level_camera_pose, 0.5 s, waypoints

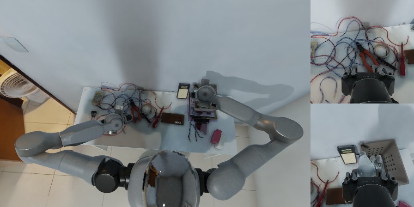R 280 1041 466, 10 92 39, 98 -2 -20, 55. L -183 1128 369, 12 88 45, 97 -1 -24, 47. Camera 1255, 0 93 37, 100 0 0
R570760367510592539598498480055 L454782342512588545597499476047

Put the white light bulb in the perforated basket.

R589771366517591539594497465040 L454782342512588545597499476048
